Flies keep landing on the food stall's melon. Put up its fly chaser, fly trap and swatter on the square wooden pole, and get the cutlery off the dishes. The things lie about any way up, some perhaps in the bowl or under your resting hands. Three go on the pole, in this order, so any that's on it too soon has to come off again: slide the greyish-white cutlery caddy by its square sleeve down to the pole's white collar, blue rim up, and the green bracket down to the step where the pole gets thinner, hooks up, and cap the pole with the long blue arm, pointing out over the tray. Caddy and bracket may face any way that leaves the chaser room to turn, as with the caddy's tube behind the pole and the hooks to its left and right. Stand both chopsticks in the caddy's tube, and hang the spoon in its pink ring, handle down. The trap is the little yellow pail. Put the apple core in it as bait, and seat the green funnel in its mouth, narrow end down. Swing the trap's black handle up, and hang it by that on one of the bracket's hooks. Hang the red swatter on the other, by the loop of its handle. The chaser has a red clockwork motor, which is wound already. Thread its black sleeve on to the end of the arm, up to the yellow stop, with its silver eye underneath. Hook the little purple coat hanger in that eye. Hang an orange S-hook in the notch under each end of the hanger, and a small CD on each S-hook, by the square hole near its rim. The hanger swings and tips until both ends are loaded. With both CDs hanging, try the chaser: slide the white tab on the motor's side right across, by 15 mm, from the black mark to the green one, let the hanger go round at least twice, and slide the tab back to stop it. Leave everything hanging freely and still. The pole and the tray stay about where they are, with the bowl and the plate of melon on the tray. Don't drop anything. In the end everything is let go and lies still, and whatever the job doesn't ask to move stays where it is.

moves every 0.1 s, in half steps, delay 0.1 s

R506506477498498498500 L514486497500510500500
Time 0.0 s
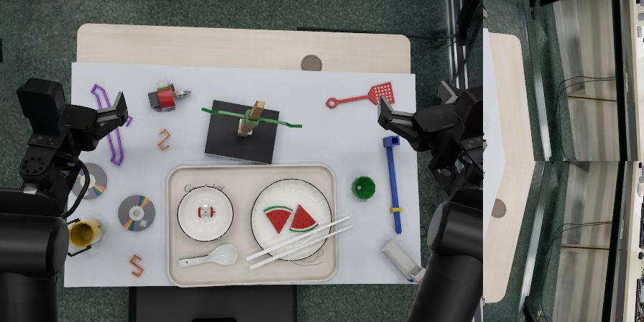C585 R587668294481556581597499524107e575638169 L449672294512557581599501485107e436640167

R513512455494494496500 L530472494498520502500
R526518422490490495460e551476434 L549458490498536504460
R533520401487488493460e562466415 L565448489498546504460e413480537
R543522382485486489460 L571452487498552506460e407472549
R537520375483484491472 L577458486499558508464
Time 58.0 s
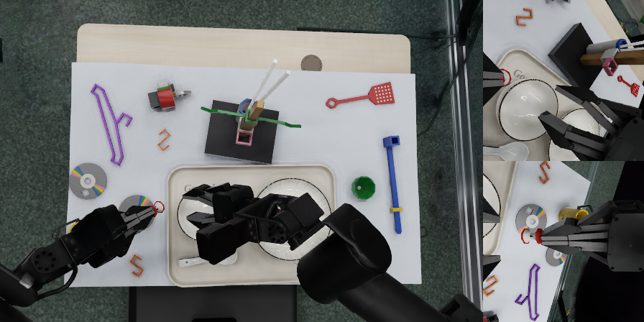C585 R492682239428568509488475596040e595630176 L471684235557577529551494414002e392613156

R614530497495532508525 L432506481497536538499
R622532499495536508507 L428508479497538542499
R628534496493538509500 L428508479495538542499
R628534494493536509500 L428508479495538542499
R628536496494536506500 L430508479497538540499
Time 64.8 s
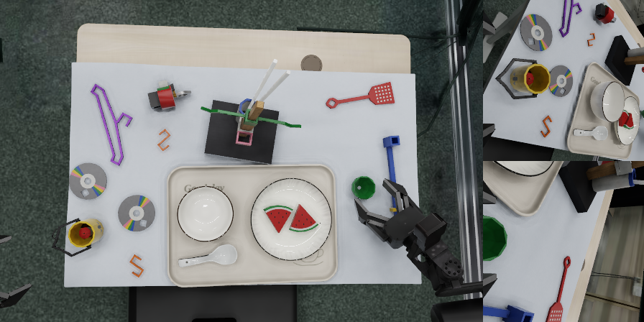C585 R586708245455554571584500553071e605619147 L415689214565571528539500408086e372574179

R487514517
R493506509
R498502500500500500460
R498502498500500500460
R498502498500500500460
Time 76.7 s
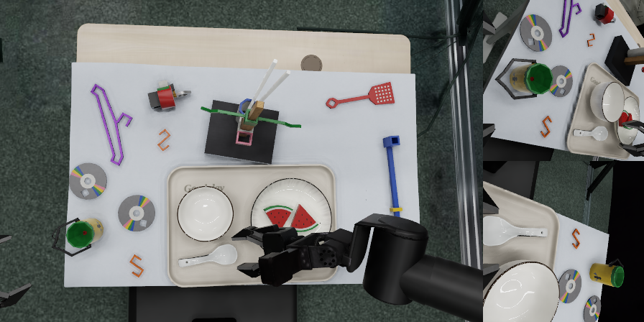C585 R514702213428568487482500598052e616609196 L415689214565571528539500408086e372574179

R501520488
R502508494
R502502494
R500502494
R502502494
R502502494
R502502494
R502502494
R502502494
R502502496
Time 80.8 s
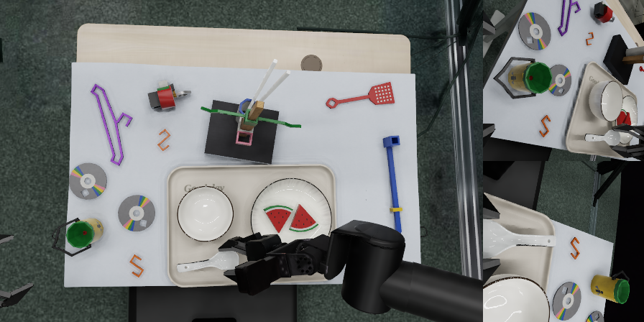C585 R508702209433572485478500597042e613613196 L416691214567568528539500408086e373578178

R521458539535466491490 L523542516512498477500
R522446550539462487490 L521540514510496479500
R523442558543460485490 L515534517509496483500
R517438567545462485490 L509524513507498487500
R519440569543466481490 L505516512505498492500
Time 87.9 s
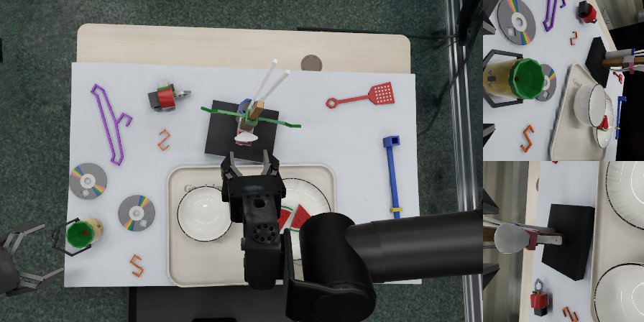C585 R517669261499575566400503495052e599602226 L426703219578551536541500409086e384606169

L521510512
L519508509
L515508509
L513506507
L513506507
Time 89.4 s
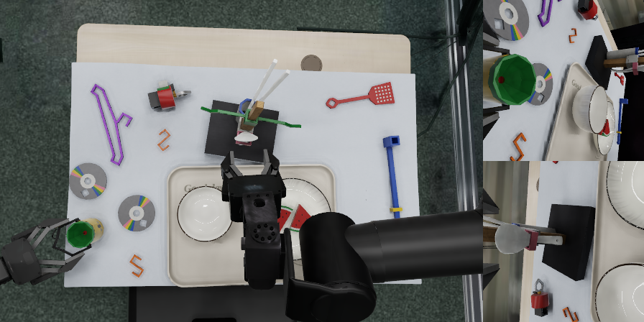C585 R517669261499575566400503495052e599602226 L432707222578551537542501409067e386609170

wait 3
L502482506498512504490
L503466512497524508490
L502466522499536512490
L504478522497542516490
L504480528499542518490
L504478530502542520490
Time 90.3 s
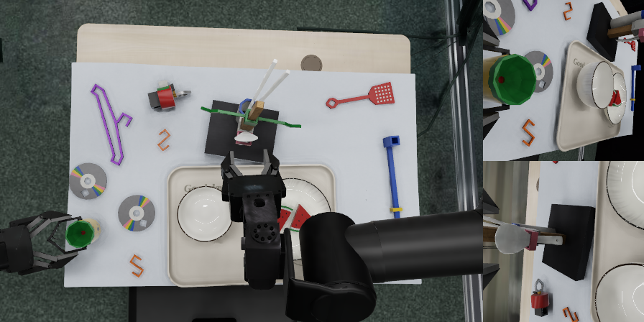C585 R517669261499575566400503495052e599602226 L433702224579561512515500401067e381602176

L504480532502540524490
L506480532504538524490
L508478529508538523490
L508478527508538525490
L508478527510536527490
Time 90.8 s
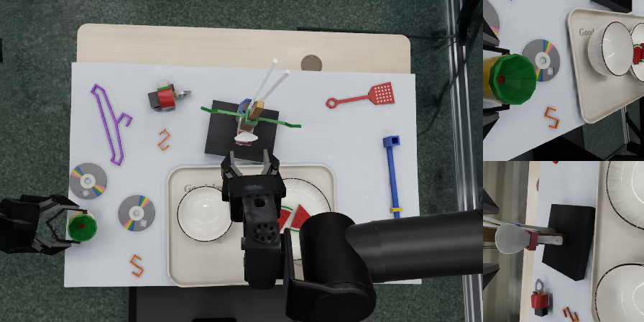C585 R517669261499575566400503495052e599602226 L433699229562577486478500402067e379598183

L512478529512534527490
L512478525514534527490
L514478523516534527490
L513480519518534527490
L517482519520534527490
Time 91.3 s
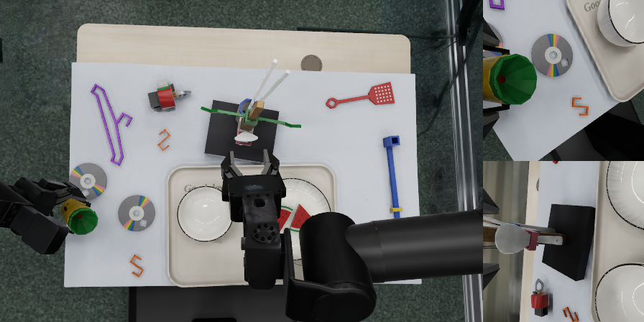C585 R517669261499575566400503495052e599602226 L434695234532593481448500414067e379596187

L517482517522532526490
L517480515522530524490
L515482513524528524490
L517484513528528524490
L519484507528528522490
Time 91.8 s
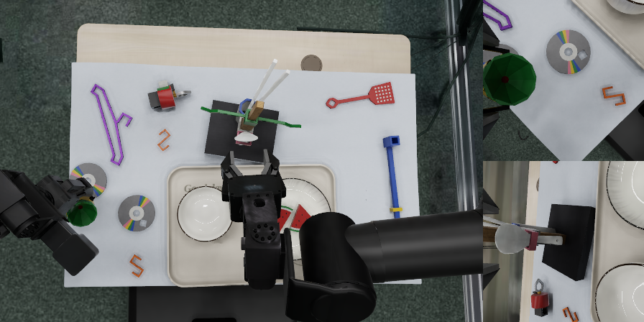C585 R517669261499575566400503495052e599602226 L436691239503600497426500432067e380597188

L517484507528528522490
L516486503530526522490
L516488503532524520490
L516490499531522518490
L514490499533520517490
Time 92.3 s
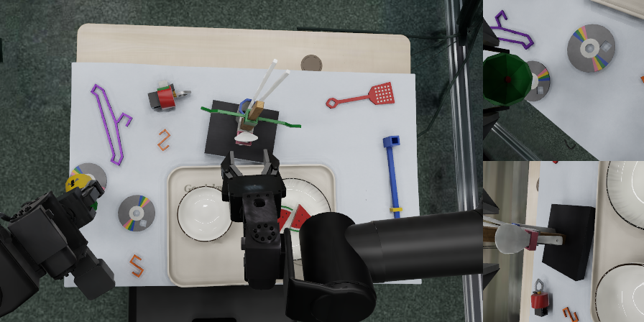C585 R517669261499575566400503495052e599602226 L438686243485595529412500452067e381600186

L514490497535520515490
L514492495535518515490
L512494495537516515490
L512496495537514513490
L510498493537512513490
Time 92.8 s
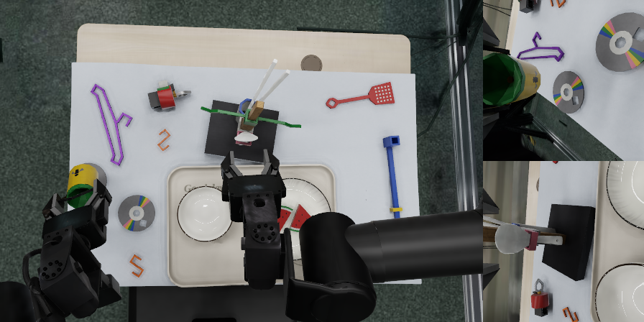C585 R517669261499575566400503495052e599602226 L441682246479574564405501468067e383605181

L508496495539510513490
L506498496539508513490
L506500498541506513490
L504504496523504506490
L501508492
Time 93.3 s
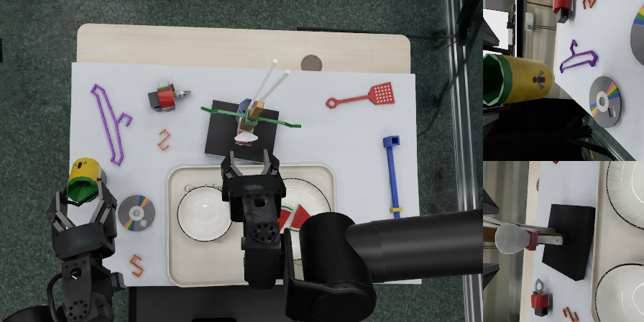C585 R517669261499575566400503495052e600602226 L443680247478543588403500476067e387612175

hold
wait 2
R524502494500508502500 L508502505496508502490
R547502488498514502500 L515504515494516504490
R578508474494524504476 L524502528494526506490
R598508468492532507476 L531502536493532509490
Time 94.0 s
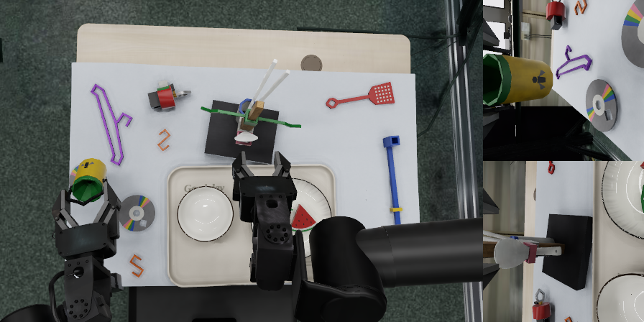C585 R524669261503576565400501503048e604601222 L445682249485545588401497485067e387611176

R615512461490538505484 L535500539493536511490
R621510461490540507500 L539496543493540511490
R623510460490540507500 L539494543491540511490
R625510462490540507500 L539492543491538511490
R624512466491542509500e554464418 L542490545493538511490
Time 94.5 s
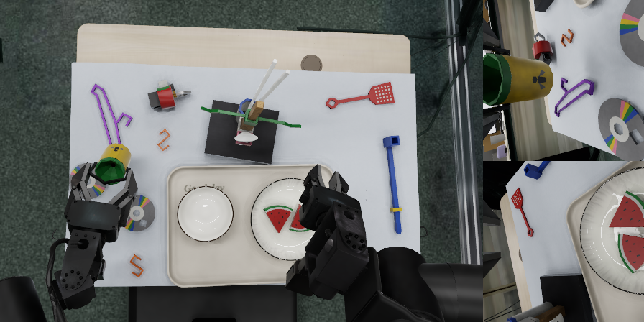C585 R555671252520581555407497538028e620596206 L455683257512554584403488521067e384606183

R624512472491544509500e544460422 L540488545493540509490
R607524508490544507500 L539484543493540509490
R590536543492544507500 L537484543495538510490
R572538581494542506500 L541482543495538510490
R562538598494540506500 L541482541493538511490
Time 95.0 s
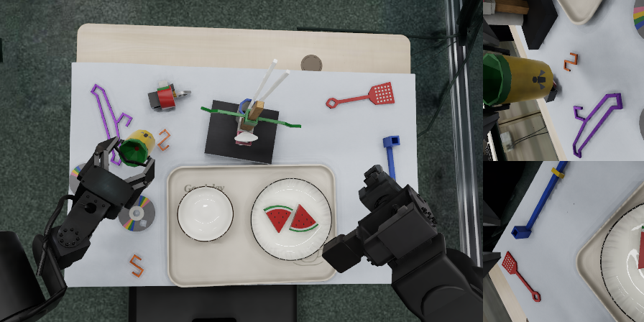C585 R583678253532587536431496572028e627590196 L467682265536563569419484557067e384603192

R551538610496538506500 L539482541493538511490
R544542609496538506500 L537482539495538508490
R518550605496536506500 L535482537495536508490
R496556601496534506500 L535484531493536511490
R463560591496530506500 L536484531493536511490
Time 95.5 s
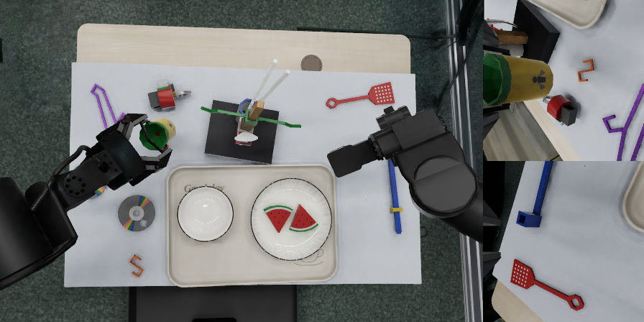C585 R593691278536591518461497592028e616598210 L477680272551572546447485583067e388603204

R448562582496528504500e389566567 L532484530493536511490
R442552561496522504500e396554552 L530484528493536509490
R451546540496518502500 L530486526493536509490
R468532525496512502500 L528488524493536511490
R473520520498506502500 L526488522493536511490
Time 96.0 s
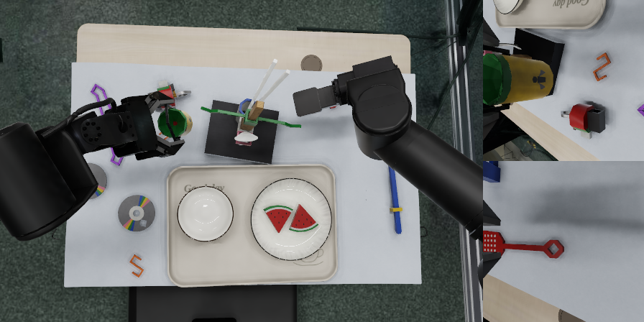C585 R582704295536593507481500598028e594610224 L485677277557580520480490597067e396601218

R491508513 L526486522493536511490
R490502505 L524486520493536511490
L519488519495532508490
R496500500 L515492515496526506490
R496500500 L509496509496518506490
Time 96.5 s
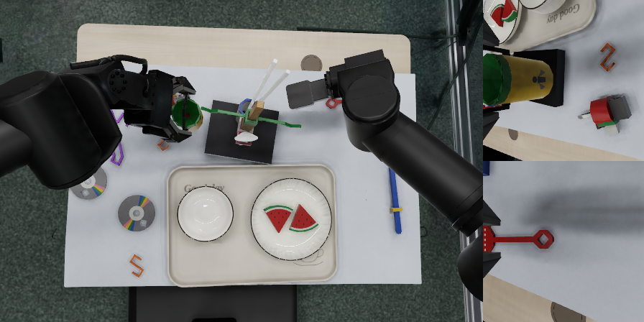C585 R580706296536593506483500599028e588611226 L491674280552585496512497599067e405597230

R496500500 L507496508498512504490
R496500500 L504496506500506502490
R496500500 L500498504
hold
hold
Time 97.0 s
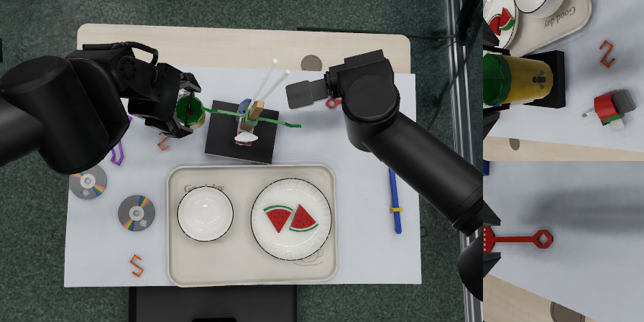C585 R580706297536593506483500599028e588611226 L492674281550586491520499598067e408595233

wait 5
L518500497
L536498495498500502490
L528498494
L522500498
L522502496500498502490
L526502494
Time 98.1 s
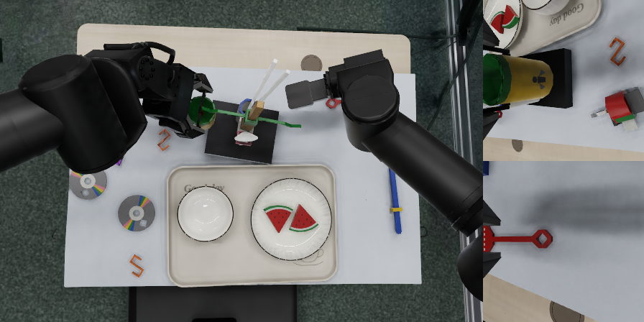C585 R580706297536593506483500598028e588611226 L498674281548587490520500598067e412596235

L514500497
L506508500
L502514500
L504514496
L502516496
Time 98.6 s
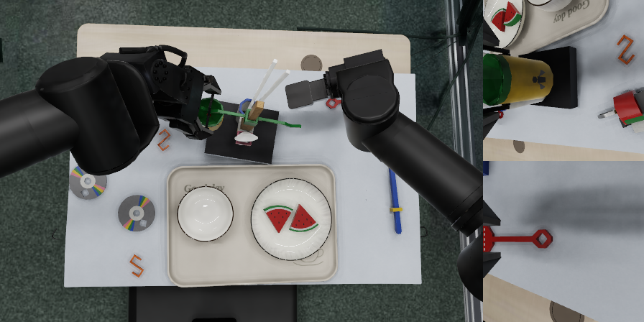C585 R580706297536593506483500598028e588611226 L501675281548587491520500598067e415597236

L502516498
L502516498
L502510498
L500504498
hold
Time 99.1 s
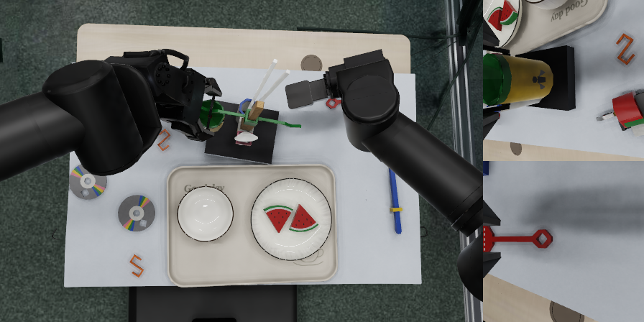C585 R580706297536593506483500598028e588611226 L502678280548587491520500598067e416598236

hold
L500502498500500502514
L500502498500500502512
L500500500500500500510
hold
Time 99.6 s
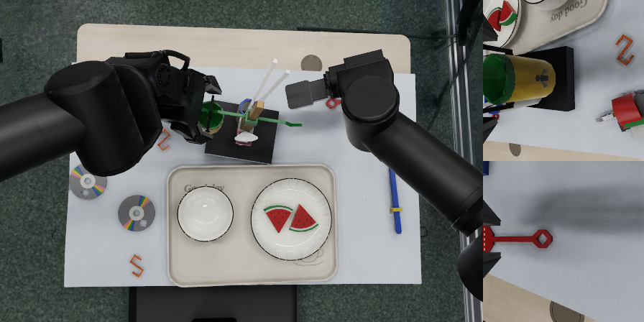C585 R580706297536593506483500598028e588611226 L502678280548587490520500598077e416598236

hold
hold
hold
L490484503
L482466503
L471440510
